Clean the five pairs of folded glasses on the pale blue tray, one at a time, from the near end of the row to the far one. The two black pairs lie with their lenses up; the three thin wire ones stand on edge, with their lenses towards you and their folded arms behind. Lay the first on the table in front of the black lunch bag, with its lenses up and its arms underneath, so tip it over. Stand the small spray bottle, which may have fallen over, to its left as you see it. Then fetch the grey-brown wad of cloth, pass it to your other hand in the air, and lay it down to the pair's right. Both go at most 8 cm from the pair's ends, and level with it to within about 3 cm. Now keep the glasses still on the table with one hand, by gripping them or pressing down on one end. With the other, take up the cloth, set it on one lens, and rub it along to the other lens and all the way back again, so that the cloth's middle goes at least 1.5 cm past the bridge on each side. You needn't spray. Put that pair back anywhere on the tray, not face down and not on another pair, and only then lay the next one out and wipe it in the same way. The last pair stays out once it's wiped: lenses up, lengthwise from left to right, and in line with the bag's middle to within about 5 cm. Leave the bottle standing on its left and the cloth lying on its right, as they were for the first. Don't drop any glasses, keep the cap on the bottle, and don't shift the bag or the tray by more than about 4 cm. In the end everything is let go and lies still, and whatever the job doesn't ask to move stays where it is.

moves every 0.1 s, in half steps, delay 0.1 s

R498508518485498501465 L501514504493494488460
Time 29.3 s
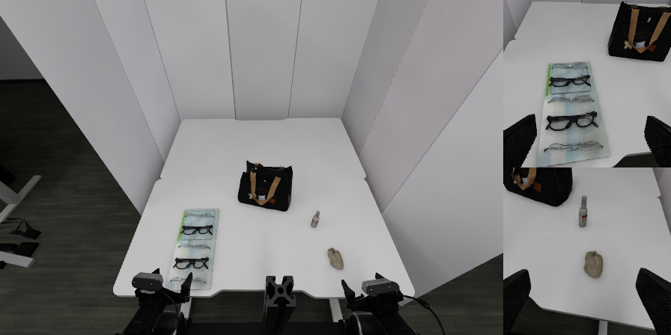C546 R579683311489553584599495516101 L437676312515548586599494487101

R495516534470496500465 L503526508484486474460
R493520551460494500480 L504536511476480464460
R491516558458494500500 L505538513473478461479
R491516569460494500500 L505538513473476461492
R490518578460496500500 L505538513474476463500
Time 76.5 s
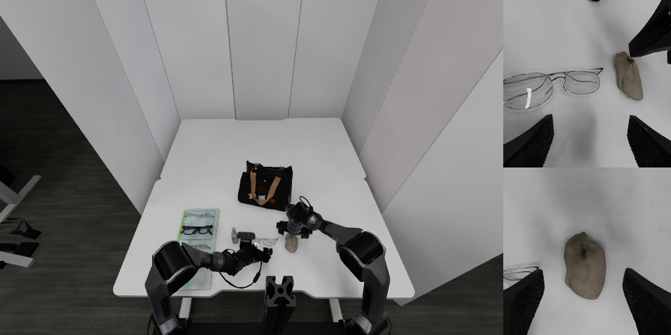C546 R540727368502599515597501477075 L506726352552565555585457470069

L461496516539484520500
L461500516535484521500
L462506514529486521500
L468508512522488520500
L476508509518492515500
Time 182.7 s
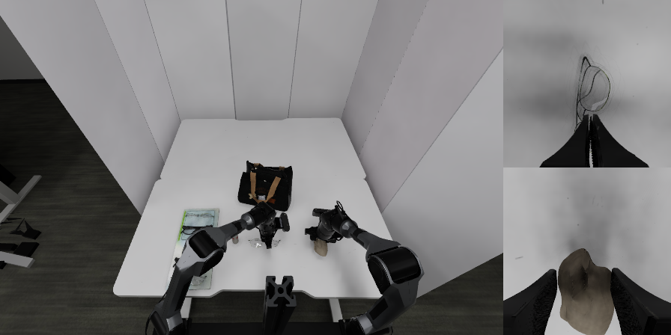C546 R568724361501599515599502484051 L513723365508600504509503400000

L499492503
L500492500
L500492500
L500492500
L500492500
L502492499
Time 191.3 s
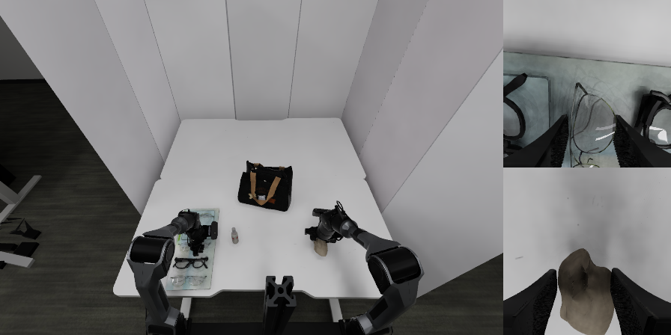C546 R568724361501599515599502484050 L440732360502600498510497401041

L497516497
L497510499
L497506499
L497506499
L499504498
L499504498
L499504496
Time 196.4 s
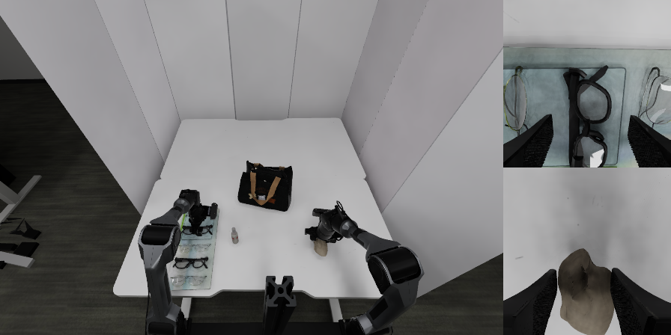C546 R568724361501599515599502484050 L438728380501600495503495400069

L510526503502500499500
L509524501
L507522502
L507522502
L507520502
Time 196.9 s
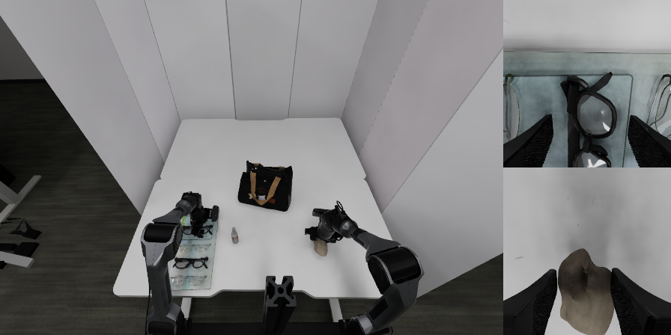C546 R568724361501599515599502484050 L439732380501600495503495400069

L507514502
L507508502
L506506500
L506504500
L506506500
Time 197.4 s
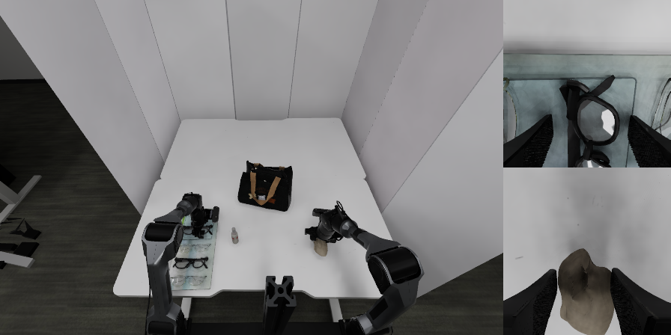C546 R568724361501599515599502484050 L439733380501600495502495400069

L504504501
hold
hold
hold
L502502499500500500472
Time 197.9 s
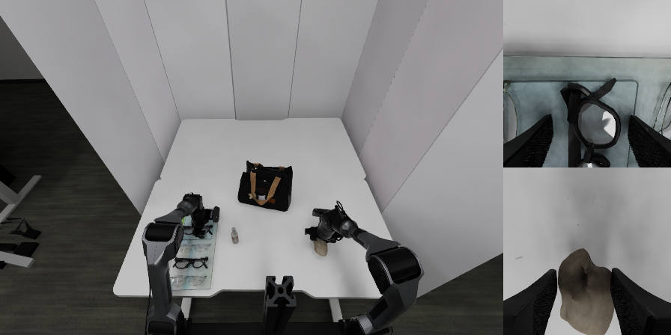C546 R568724361501599515599502484050 L440733380501600496503496400069

L502502499500500500472
L499500496498500501485
L499500496498500501494
L499500496498500501494
L499500496498500501494
L504454492497500499504
L508406487
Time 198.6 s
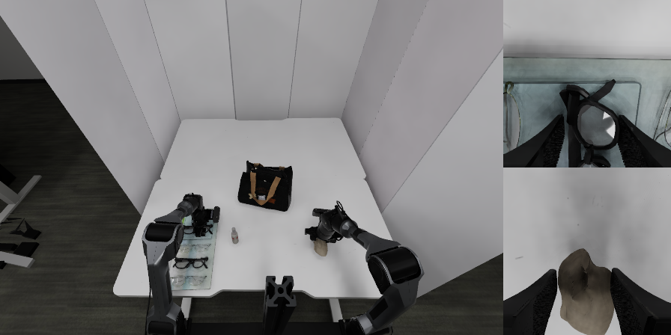C546 R568724361501599515599502484050 L440733381501600497503497400048

L525400470
L541412460506500498500
L550438450506500498500
L536462459
L538472459
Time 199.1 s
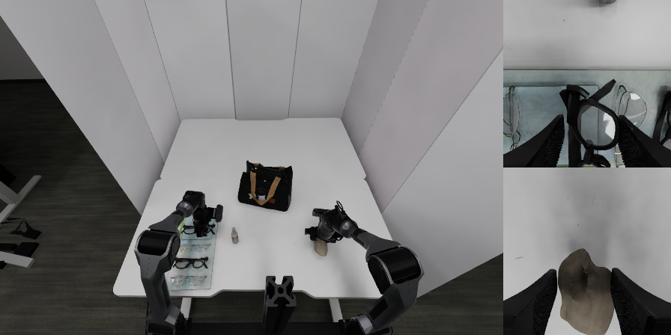C546 R568724361501599515599502484050 L447719372502600496502496400048

L544478452
L554478442506500498500
L541480460508500497500
L545480465509498497500
L553480464509498497500
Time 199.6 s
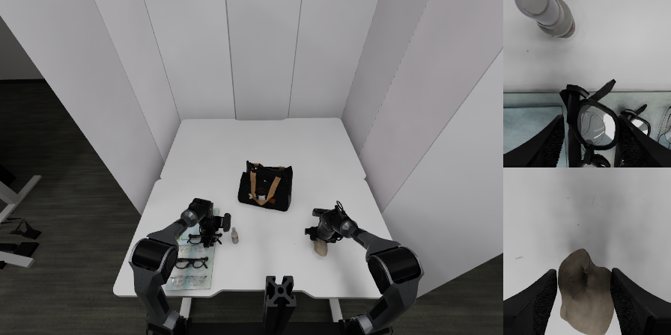C546 R568724361501599515599502484050 L456717360502600494502494400048

L563480456509498497500
L549482470507498495500
L553484475507498495500
L563484473509500495500
L575484467509500495500
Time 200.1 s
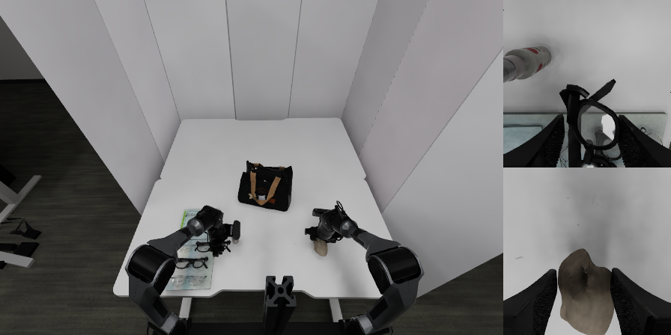C546 R568724361501599515599502484050 L466715351502600495502495400048

L558486477509498495500
L562490488509498495500
L573492495509498495500
L588494496509498495500
L571492502506498494500
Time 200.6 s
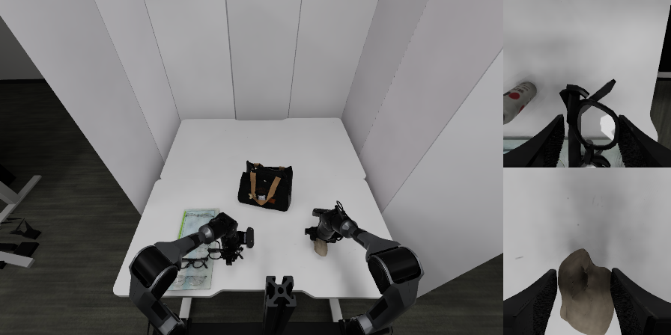C546 R568724361501599515599502484050 L479715345503600497502497400048

L573496514506498494500
L579500525508500493500
L591502529508500493500
L570500524506500494500
L569500532506498494500
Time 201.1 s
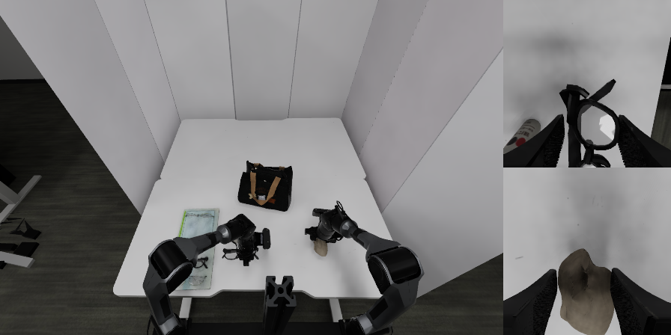C546 R568724361501599515599502484050 L495718346504600499502499400048

L573504542506498494500
L581506547506498494500
L562502537505500496500
L555510540
L555518546
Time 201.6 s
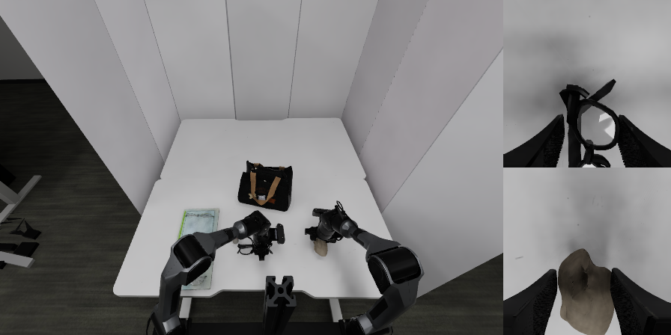C546 R568724361501599515599502484050 L509721353506600501503501400048

L559524551
L547518541502500499500
L529520532499500503500
L516524526497500503500
L510524522497500503500
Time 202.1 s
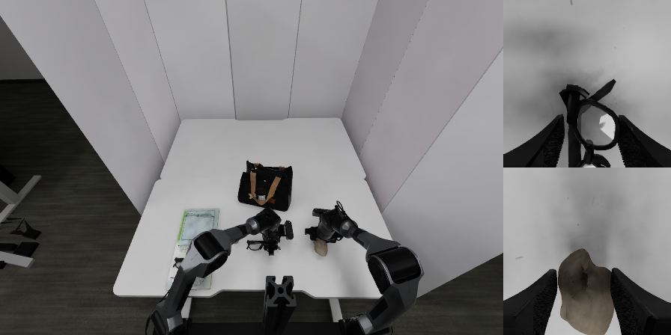C546 R568724361501599515599502484050 L517729360504600500503499400048

L506520521
L504514522501500502500
L504508524
L504504522500500500500
L503502520
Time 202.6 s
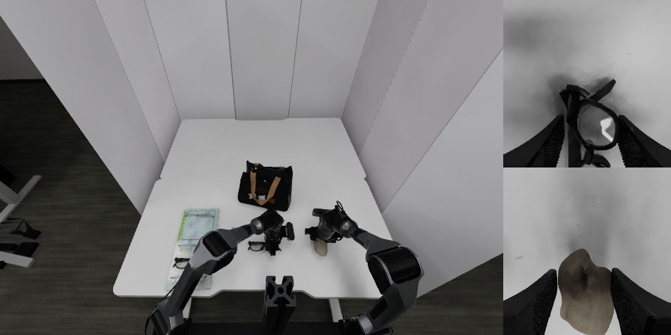C546 R568724361501599515599502484050 L517735361501600497504497400048

L503502520500502500500
L503502520
L502498518
L501496515
L500496513
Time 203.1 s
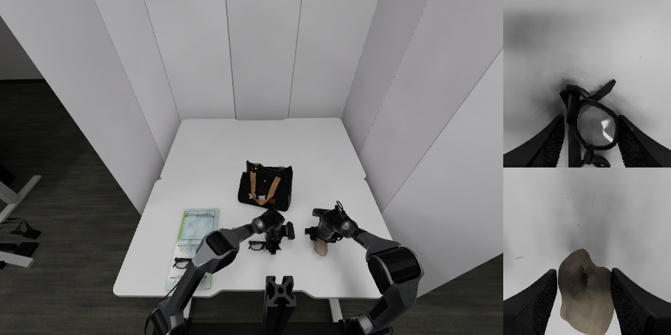C546 R568724361501599515599502484050 L518737363500600497503496400048

L500496513
L500496513
L500496513
L500496511
L500496506
L501496504
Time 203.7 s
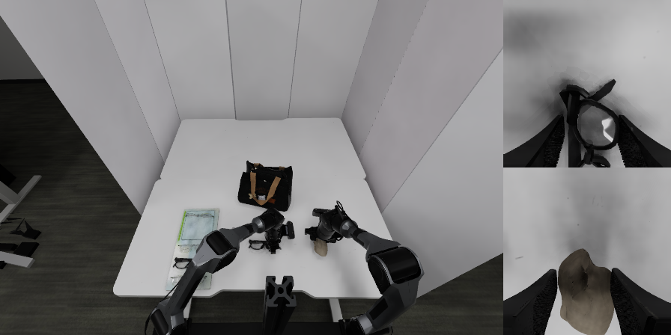C546 R568724361501599515599502484050 L518737364501600497503497400048

L501496502
L503496501
L502496499
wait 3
L502498499500500500518
L500498500500500500518
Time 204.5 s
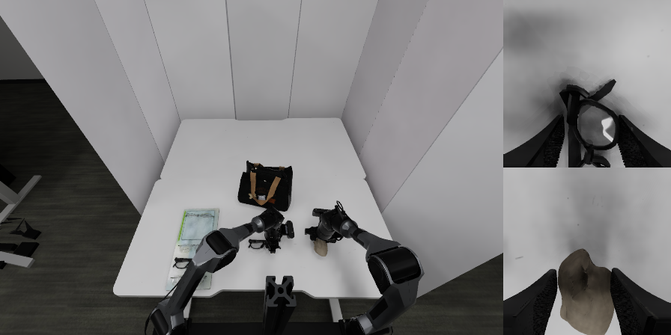C546 R568724361501599515599502484050 L518737364501600497503497400055

L500498500500500500511
hold
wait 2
L499468498503498497500
L499438496505496492500
R500500500500500500494 L499424496506494487500
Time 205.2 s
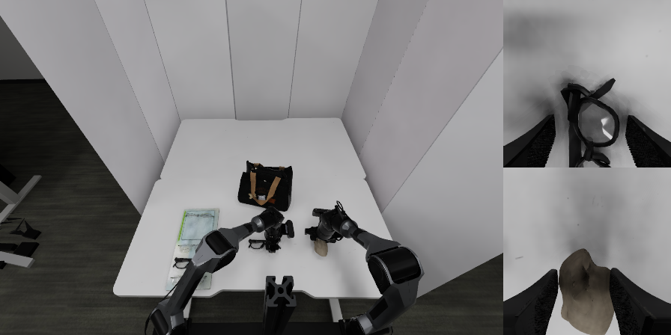C546 R568724361501599515599502484048 L518733364503600499503499400065

R500500500500500500494 L494442489508488480500
R500500500500500500494 L489466481506480475500
R500500500500500500504 L491490480506474468500
L494498483508470463500
L495500485508466463500
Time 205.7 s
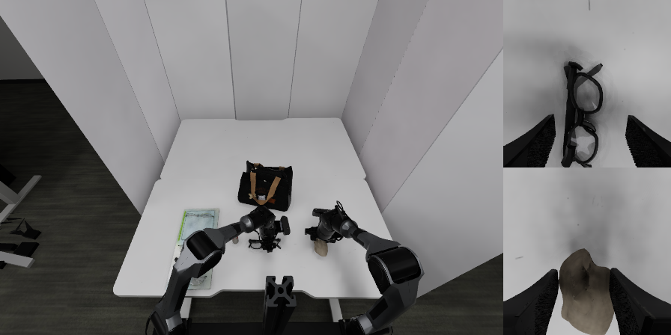C546 R568724361501599515599502484048 L514724361515599504511502401065

L493498486506464464500
L491496486505462466500
L491496488505462466500
L490496491505462466500
L488496491507460468500
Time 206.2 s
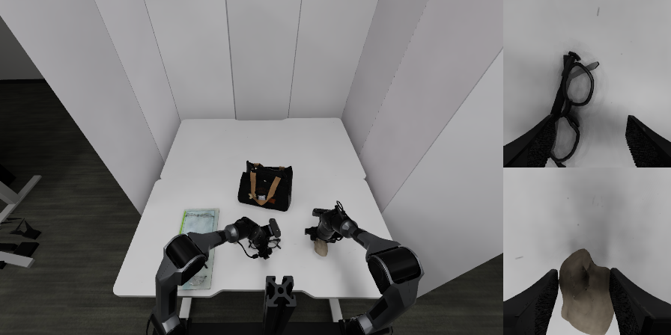C546 R568724361501599515599502484048 L510724356535593514535502406065

L487496494507460468500
L486496497510458469500
L487494498510460469500
L487494498511460471500
L485494501513460470500
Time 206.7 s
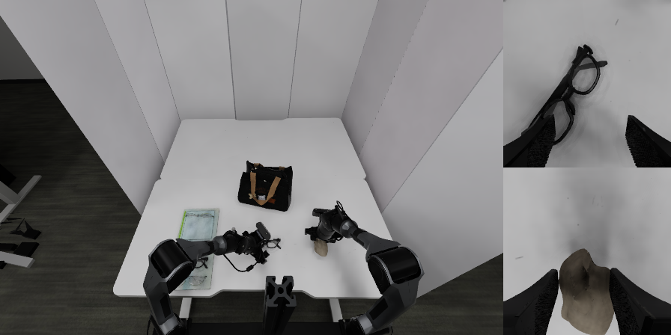C546 R568724361501599515599502484048 L506724353546584530557498418065

L484494504515460471500
R470502498 L485492505516462473500
R439502496 L484492508515466476500
R428504496 L486492509512470481500
R424506496 L484492510515472482500
